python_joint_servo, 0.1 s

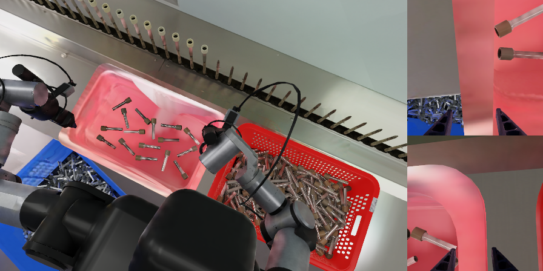R joints -49 -14 52 -96 -24 88 -18, 374 45 160, 39 15 -91, -1 -98 -17, 34. L joints 17 67 16 -84 76 80 109, 182 552 157, 2 -10 -100, -2 -100 10, 41. Camera 144 -3 1217, 19 9 -98, 43 -91 0
right.servo_j([-0.849, -0.249, 0.911, -1.680, -0.415, 1.529, -0.313])
right.gripper.move(0.034)
left.servo_j([0.291, 1.169, 0.274, -1.473, 1.328, 1.402, 1.900])
left.gripper.move(0.041)

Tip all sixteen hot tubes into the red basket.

right.servo_j([-0.887, -0.254, 0.964, -1.614, -0.442, 1.464, -0.281])
left.servo_j([0.262, 1.147, 0.236, -1.441, 1.310, 1.382, 1.912])
left.gripper.move(0.040)
